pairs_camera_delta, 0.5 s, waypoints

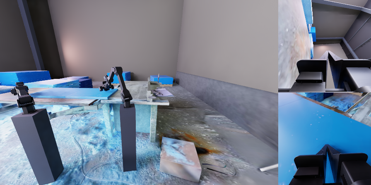R -455 -25 1303, -47 49 74, 77 -18 61, 0. L -1483 -64 1210, -76 -38 52, 17 -90 -41, 0. Camera 378, 0 -96 -28

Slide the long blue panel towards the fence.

R: position x=+1 y=+6 z=+0 rotation rx=-1.5 ry=-0.2 rz=-1.1 | L: position x=+4 y=-3 z=-4 rotation rx=-0.3 ry=-0.2 rz=-0.9
